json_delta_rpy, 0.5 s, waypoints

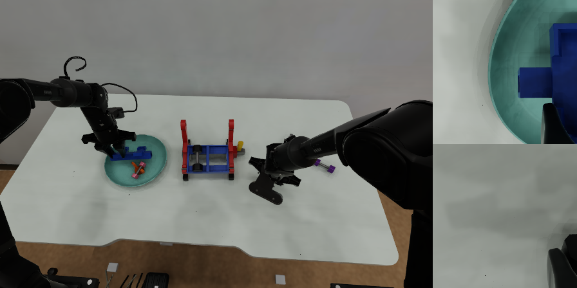R 341 -161 37, 32 -14 -94, 44 90 2, 20. L 375 315 69, -11 -2 -99, 13 -99 0, 27. Camera 10 -9 658, 58 3 -82, 6 -100 0

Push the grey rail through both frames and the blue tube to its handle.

{"right": {"position": {"x": 21.5, "y": -10.5, "z": 30.5}, "rotation": {"roll": 6.0, "pitch": -2.9, "yaw": -18.2}, "grip": 0.00}, "left": {"position": {"x": 14.0, "y": -56.6, "z": 91.6}, "rotation": {"roll": 1.6, "pitch": -11.4, "yaw": -0.9}, "grip": 0.00}}
